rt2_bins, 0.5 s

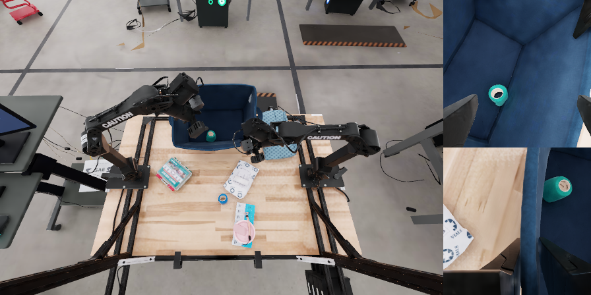R 101 -86 200, 28 52 -81, 84 27 47, 12. L 150 91 322, 22 -55 -81, -92 -38 0, 79. Camera -254 9 928, 42 0 -91, -1 -100 -1

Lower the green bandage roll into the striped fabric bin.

0 142 129 135 127 146 127 255 128 128 128 128 128 128 0
